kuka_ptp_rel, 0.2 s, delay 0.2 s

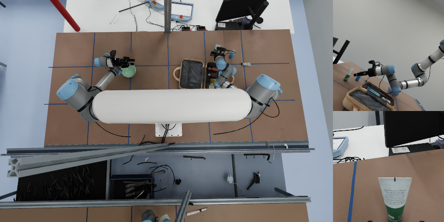R joints 48 -80 85 -41 75 67, 685 -497 99, 75 -17 -64, -23 -97 -1, 64. L joints -56 -121 -52 -249 -125 -77, 499 298 296, -1 -100 0, -87 1 50, 57. Camera -175 29 1620, 18 0 -98, -3 -100 0

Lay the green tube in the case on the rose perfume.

R: PTP_REL {A1 -0.03, A2 -0.06, A3 0.10, A4 -0.05, A5 -0.02, A6 0.01}
R: GRIP(64.7)
